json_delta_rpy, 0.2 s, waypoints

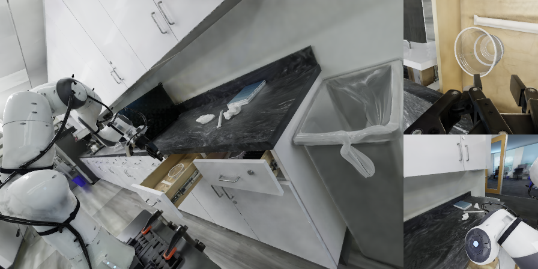R 443 339 7, 5 -53 -84, -2 84 -54, 41. Camera 122 -694 324, 50 81 -31, 62 -58 -53

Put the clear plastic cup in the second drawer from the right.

{"arm": {"position": {"x": -2.0, "y": 4.7, "z": 18.4}, "rotation": {"roll": -0.8, "pitch": 1.8, "yaw": 0.0}, "grip": 0.46}}
